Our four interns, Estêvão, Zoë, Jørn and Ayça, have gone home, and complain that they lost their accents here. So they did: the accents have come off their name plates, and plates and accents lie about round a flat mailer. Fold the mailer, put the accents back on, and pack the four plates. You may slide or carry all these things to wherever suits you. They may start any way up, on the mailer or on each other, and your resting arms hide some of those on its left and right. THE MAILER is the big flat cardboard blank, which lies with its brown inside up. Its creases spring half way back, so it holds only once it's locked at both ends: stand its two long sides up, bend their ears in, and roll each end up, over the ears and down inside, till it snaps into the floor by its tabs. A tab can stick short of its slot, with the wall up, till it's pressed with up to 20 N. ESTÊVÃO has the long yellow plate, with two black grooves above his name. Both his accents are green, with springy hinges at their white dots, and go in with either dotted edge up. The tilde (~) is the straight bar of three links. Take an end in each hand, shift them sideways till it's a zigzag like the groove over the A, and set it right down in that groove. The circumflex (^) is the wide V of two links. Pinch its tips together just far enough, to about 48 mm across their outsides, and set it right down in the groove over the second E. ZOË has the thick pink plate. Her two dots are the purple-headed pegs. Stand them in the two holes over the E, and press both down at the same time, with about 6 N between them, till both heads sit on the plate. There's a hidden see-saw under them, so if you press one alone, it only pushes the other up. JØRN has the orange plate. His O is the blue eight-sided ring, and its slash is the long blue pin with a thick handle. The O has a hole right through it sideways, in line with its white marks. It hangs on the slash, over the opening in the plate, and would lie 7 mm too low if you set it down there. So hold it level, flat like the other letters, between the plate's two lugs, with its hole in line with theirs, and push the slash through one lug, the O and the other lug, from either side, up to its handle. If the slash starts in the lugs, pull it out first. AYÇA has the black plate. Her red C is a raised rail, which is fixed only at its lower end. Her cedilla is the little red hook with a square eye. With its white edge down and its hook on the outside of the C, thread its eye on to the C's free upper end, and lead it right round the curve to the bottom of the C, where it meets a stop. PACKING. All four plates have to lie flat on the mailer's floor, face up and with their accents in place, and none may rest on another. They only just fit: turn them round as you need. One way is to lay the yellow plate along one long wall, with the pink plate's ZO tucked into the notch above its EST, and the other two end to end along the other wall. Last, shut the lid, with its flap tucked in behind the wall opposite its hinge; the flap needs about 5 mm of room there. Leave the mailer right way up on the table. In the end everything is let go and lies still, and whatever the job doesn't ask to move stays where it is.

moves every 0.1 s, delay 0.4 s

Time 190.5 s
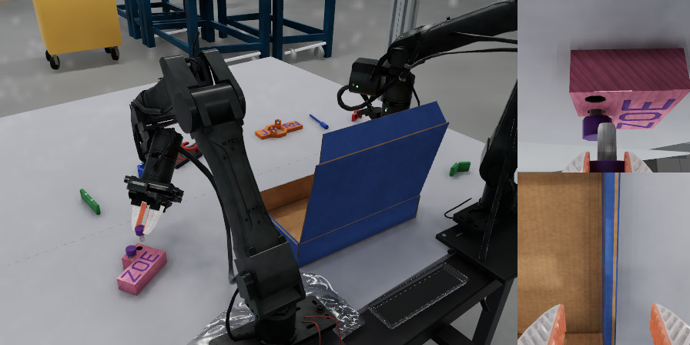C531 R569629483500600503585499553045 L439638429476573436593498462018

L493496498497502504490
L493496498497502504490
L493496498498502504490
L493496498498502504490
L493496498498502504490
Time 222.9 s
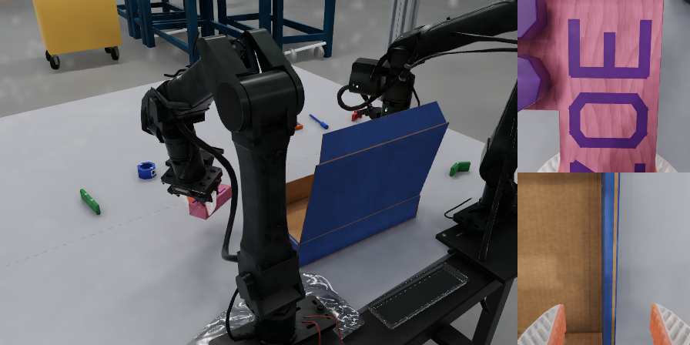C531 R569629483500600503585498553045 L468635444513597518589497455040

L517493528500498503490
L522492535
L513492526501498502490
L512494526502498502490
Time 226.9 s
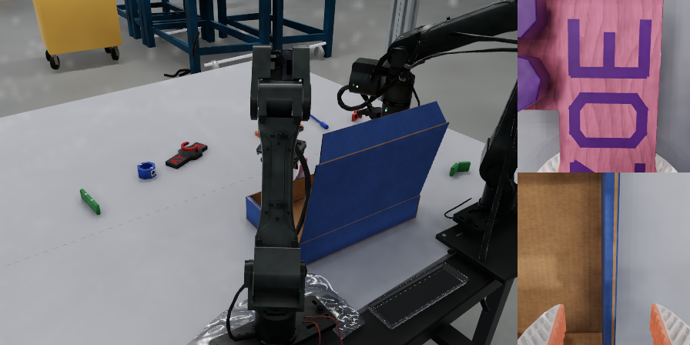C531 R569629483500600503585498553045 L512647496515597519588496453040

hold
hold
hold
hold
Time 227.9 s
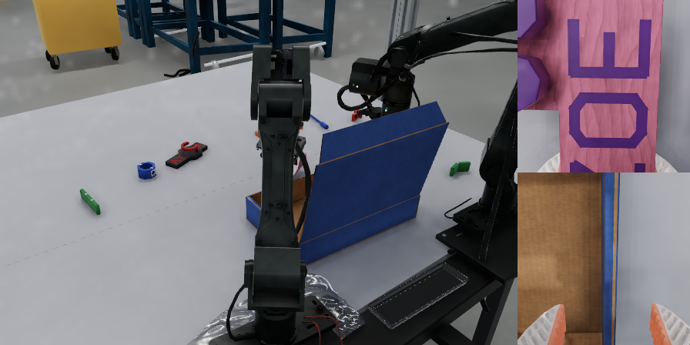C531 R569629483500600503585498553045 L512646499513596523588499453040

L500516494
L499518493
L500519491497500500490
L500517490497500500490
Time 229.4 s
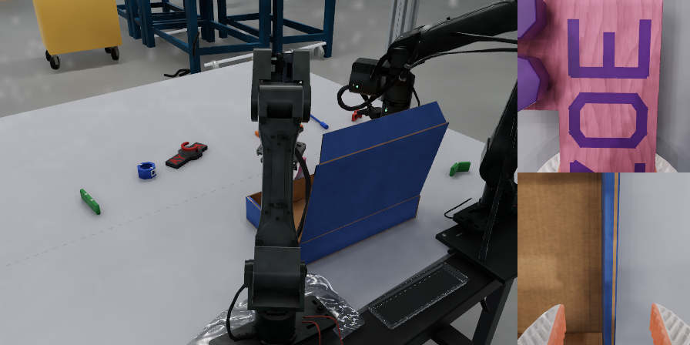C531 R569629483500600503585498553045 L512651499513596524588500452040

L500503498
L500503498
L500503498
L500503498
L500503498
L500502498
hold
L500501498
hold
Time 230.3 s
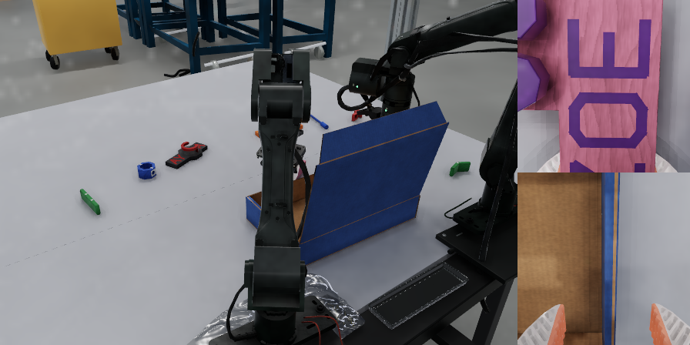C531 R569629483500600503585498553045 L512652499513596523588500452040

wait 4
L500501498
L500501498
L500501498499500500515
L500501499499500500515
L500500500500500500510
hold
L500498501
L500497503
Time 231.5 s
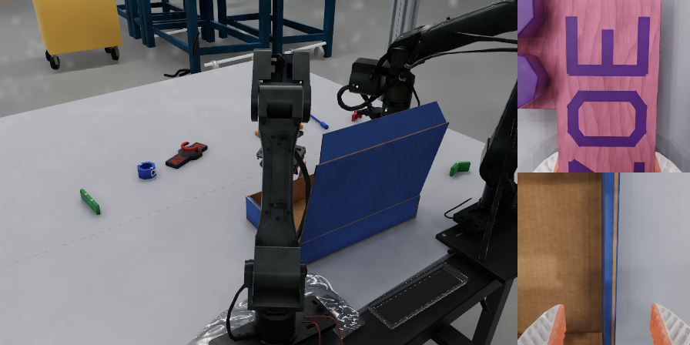C531 R569629483500600503585498553045 L512652498513597523588500452053

L500497503
L500496503
R497500501500497500500 L499482509504500500500
R494500502500494500500 L498468514507499500500
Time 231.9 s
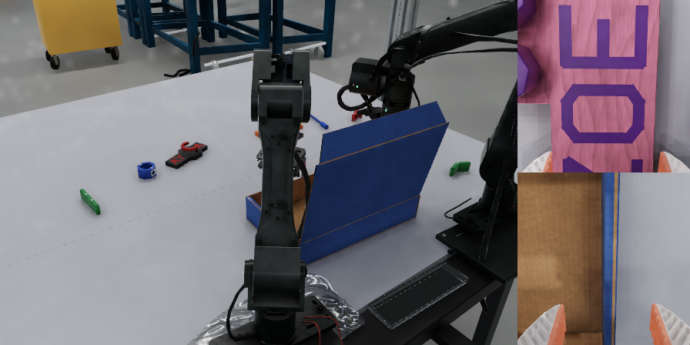C531 R569629483500600503585498553045 L512653498513597522588499452053

R494501502500494500500 L497466515507499500500
R487500504500487500500 L497457514507499500500
R479499507500481501500 L498449513508500500500
R473499508500475501500 L497443511509499500500
R472499507500472501500 L496438511510499500500
R473499506500473501506 L488439502510494500500
R475499505501475502506 L480443493511490500500
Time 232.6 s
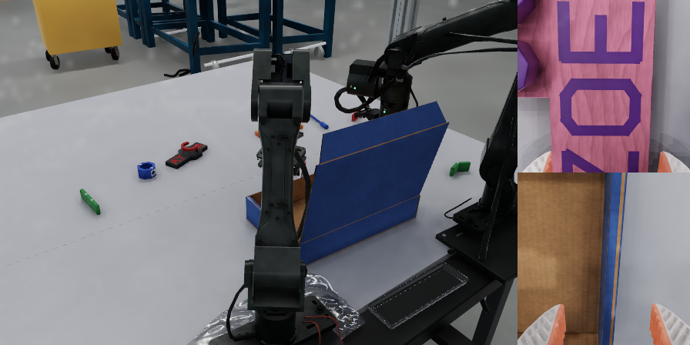C531 R567630483501600502581498558045 L512651497513597520588498452053

R478499504501477502500 L474449483509486499500
R478499504500478502500 L469460477507483499500
R478499505500479502500 L468469474505482499500
R478499504500479501500 L468473471505481500500
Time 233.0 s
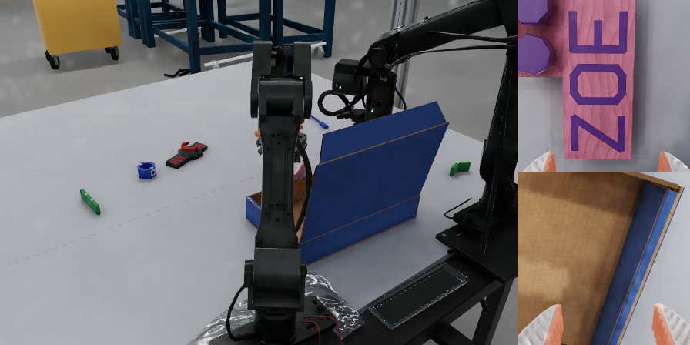C531 R560631486502600502564497577050 L511639495513596524589500454053

R483499502500484501500 L476475481505485500500
R484499502500484501500 L476475481505485500500
R483500502500483501500 L473476478505484500500
R481500503500481501500 L469476471505481500500
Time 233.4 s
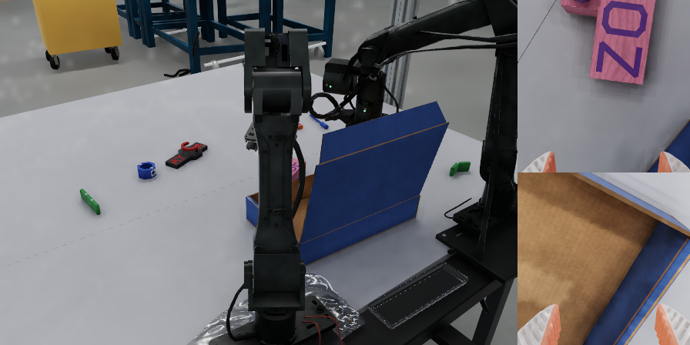C531 R555631488501600502548498588050 L503633484510595528595500468053

R485500501500484500500 L475476481506485501500
R485500502500484500506 L476477481506485501500
R483500502500483501506 L473480477505484500500
R481500503500481501500 L468480470505481500500
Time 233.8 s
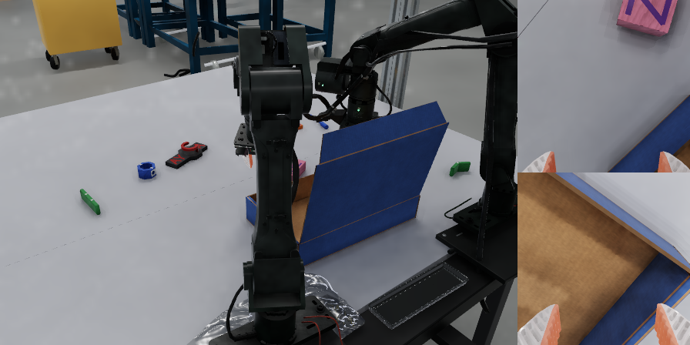C531 R550631489500600502535498594050 L496630475506595530598500481053

R485500501499485500500 L475480480505485501500
R485500501499484500500 L477480480505485501500
R483500501500483500500 L475482475504484501500
R481501502500481501500 L469482468504482501500
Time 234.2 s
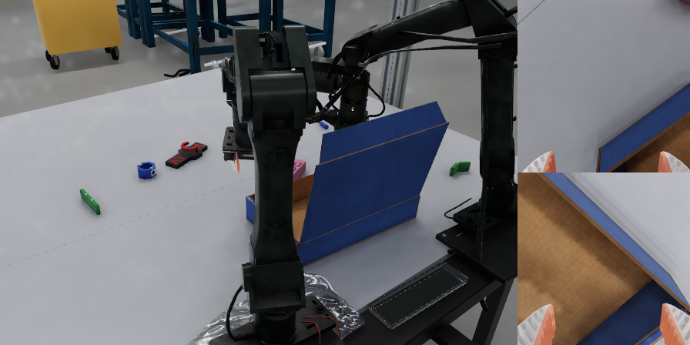C531 R547631490499600503523498597056 L490627467502595532600500493053

R485501501500484501500 L476482477504486501500
R486501501500484500500 L477483476504486501500
R483500502500483500500 L476485472503484501500
R481501502500481500500 L471483465503482501500
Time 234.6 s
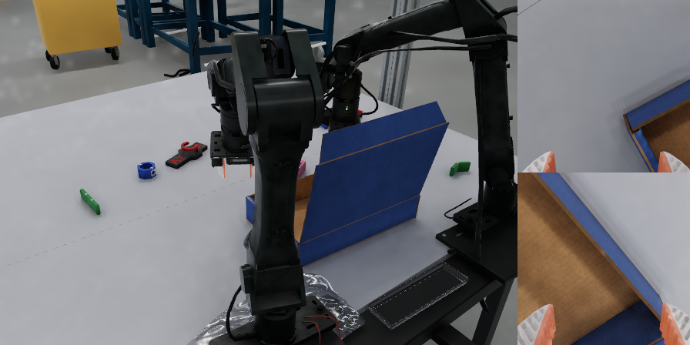C531 R542631492499600502507498600056 L483624458496594534600500509053

R485502501499485500500 L478483477504486501500
R486502500499484500505 L478483477504486501500
R484501501499483500505 L476483473504485501500
R481501502500481501500 L472481466504483501500
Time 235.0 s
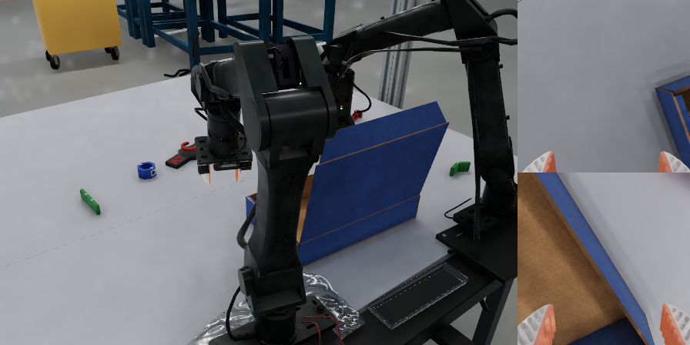C531 R539631493499600502495498600056 L477622450492593535598500521053

R484502500500485501500 L480482476504487502500
R483502500499482500500 L480483477504488502500
R479502502499478500500 L477484472504486501500
R481502502499481501500 L481485476504488501500
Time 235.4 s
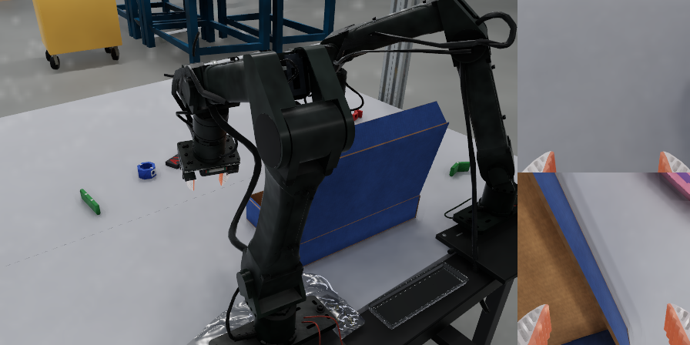C531 R534631494499600502479498598060 L468618439486592535593500538053

R480503501499478500500 L491487488503494501500
R478502501499476500500 L498491496
R473505502499472501500 L499493498
R473507502499470500500 L498492498
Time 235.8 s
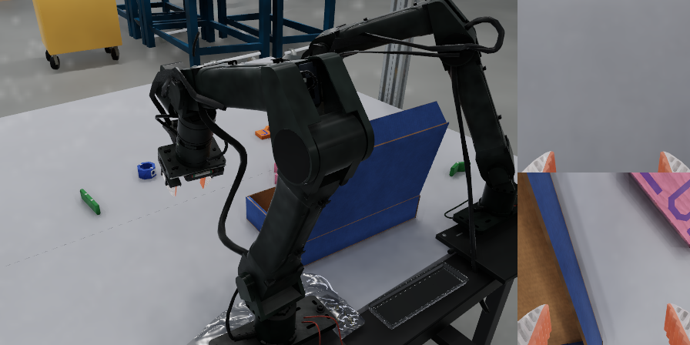C531 R530631495499600502466498594060 L462616432480592535587500549053

R473513502499470500500 L498492498
R474518502499471500500 L498492498
R482516500499477500500 L499492499
R485515499499480500500 L499492499
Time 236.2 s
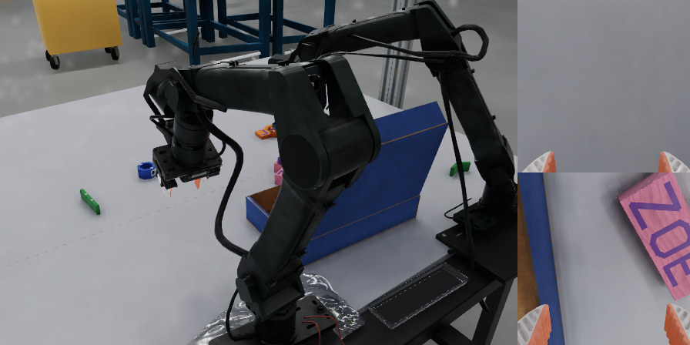C531 R523632498499600502444498583060 L461615431479591535586500551053

R485512499499482501500 L499492500
R485512499499484501500 L498492500503499501500
R486513498499486500500 L498492500
R487511497499488500500 L499492500
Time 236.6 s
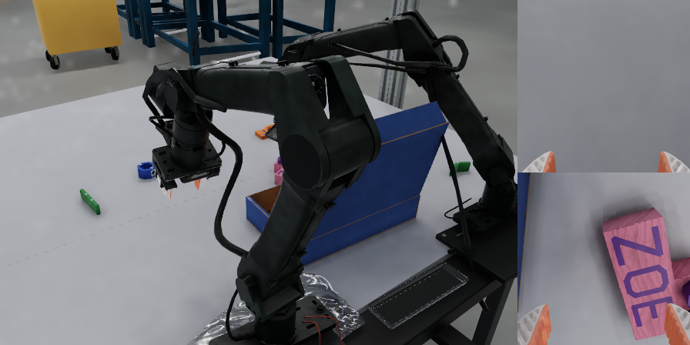C531 R518636499500600501428499569060 L461615430479592534586500552053

R489509496499491501500 L499493501
R490508497499491501500 L499493500
R490509497499491500500 L499493500
R489511498499491500500 L499493500
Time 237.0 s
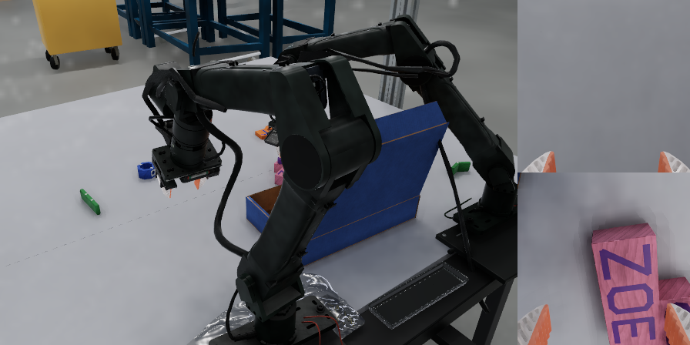C531 R515639500500600501419499558060 L461615430479591535585500552053

R491510497498492500500 L499493500
R494507496498494500500 L499493501
R494505496499496501500 L499494501
R495504495499497501500 L499495501
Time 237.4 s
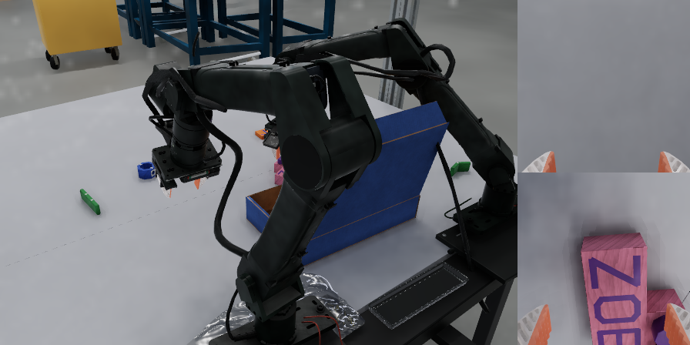C531 R513640500499600501416499554060 L461615430479591535585500552053

R496504495498497500500 L498496501
R496504495498497500500 L498496501
R496504495498497500500 L499496501
R495505495 L499496501
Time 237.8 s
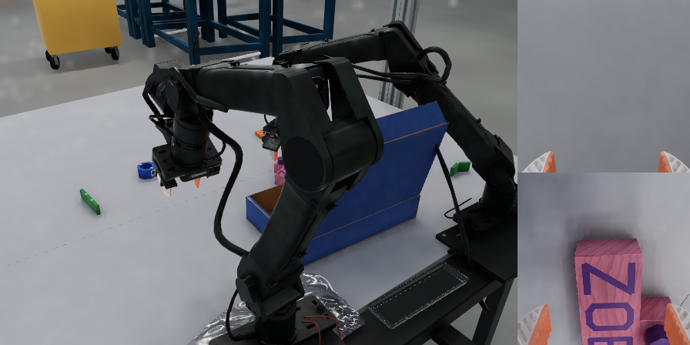C531 R512641501500600501414499551060 L461614430479591536585500552053

R495505495 L499496501
R495505495 L499496501
R495505495 L499496501
R495505495 L499496501
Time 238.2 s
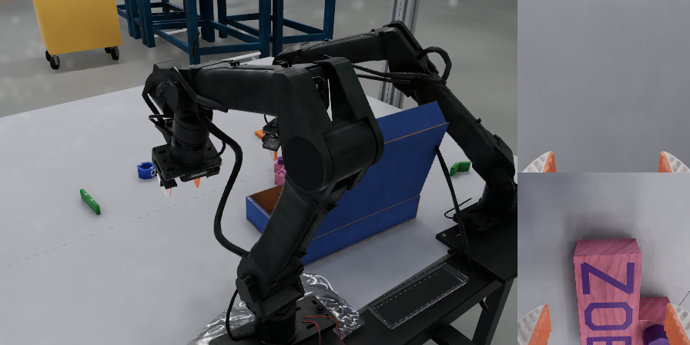C531 R512641501499600501413499550060 L461614430479591536585500552053

R495505495 L499496501
R496505495 L499496501
R496505495 L499497501
R497504495 L498497501
R496505495 L498497501
R496506495 L499497501
R498509495 L499497502
R499511496 L499497501
R499515496 L499497501
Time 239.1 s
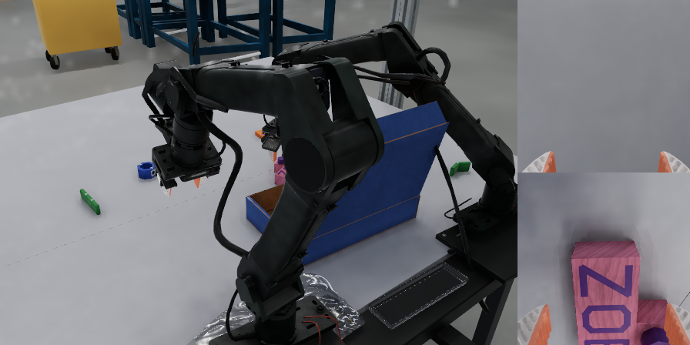C531 R512642500499600501413499549060 L461614430479591536585499552053

R502519495 L499497502
R503521494 L499497502
R504522494 L499497501
R504521495 L499497501
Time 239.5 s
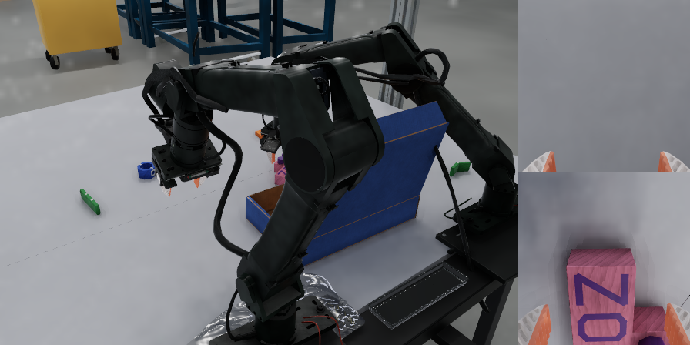C531 R511643500498600501413498549060 L461614430479591536585499552053

R504519495 L499497502
R504517496 L499497502
R504517496 L499497502
R503517496 L499497502
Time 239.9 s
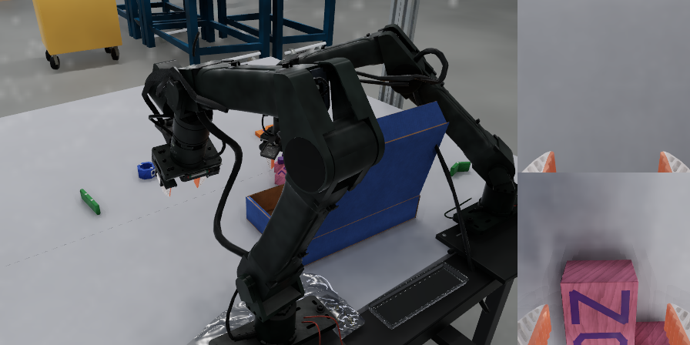C531 R510647500498600501413498549060 L461614430479591536585499552053

R504517496 L499497502
R504514495 L499497502
R504511495 L499498501
R504510496
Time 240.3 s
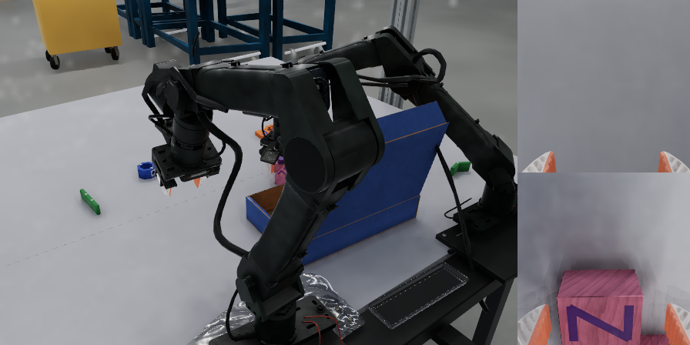C531 R510650500498600501413498549060 L461614430479591536585499552053

R504509496
R504509496
R503509496
R503508496
